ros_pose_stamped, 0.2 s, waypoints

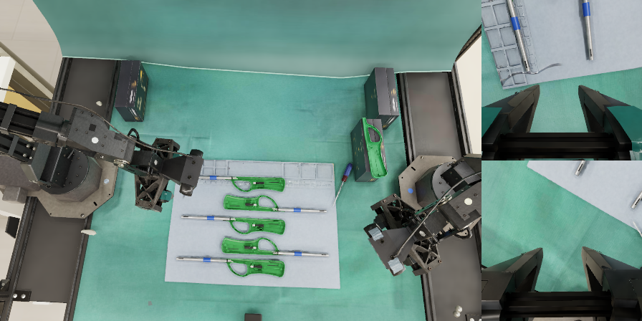R -136 -267 128, -13 22 -97, 87 50 0, 40. L -29 195 114, -4 -25 -97, -99 16 0, 40. Camera -236 27 890, 33 2 -94, 5 -100 0
right_pose: {position: {x: -0.1356, y: -0.2666, z: 0.1276}, orientation: {x: -0.497, y: -0.858, z: -0.062, w: 0.112}}
right_gripper: {position: 0.0399}
left_pose: {position: {x: -0.0291, y: 0.1953, z: 0.1136}, orientation: {x: 0.643, y: -0.755, z: 0.082, w: 0.095}}
left_gripper: {position: 0.0397}

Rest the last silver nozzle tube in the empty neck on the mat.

right_pose: {position: {x: -0.1355, y: -0.2659, z: 0.1274}, orientation: {x: -0.501, y: -0.855, z: -0.065, w: 0.113}}
right_gripper: {position: 0.0404}
left_pose: {position: {x: -0.0640, y: 0.2580, z: 0.1230}, orientation: {x: 0.608, y: -0.784, z: 0.080, w: 0.102}}
left_gripper: {position: 0.0400}
